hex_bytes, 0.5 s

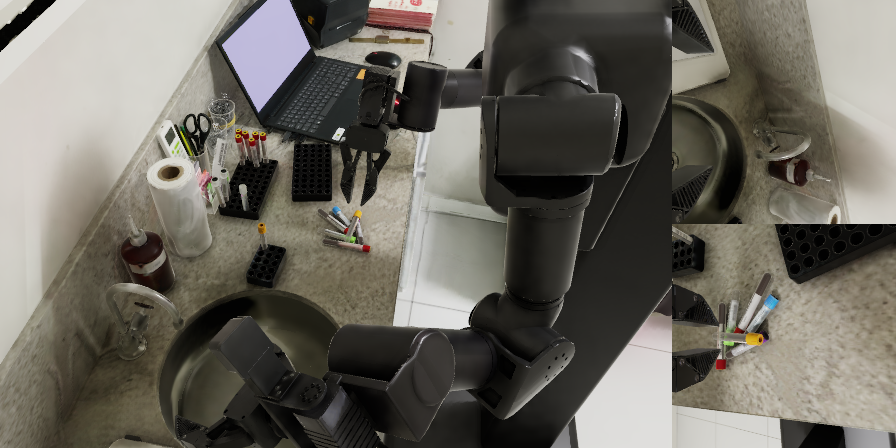R 44 837 834, -14 91 -38, 97 5 -25, 23. L -172 691 336, -69 58 44, 55 1 84, 103. Camera 932, 0 74 67, 100 0 0

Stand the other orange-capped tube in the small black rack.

81882388B7C07E88D6C48800800800800800800000
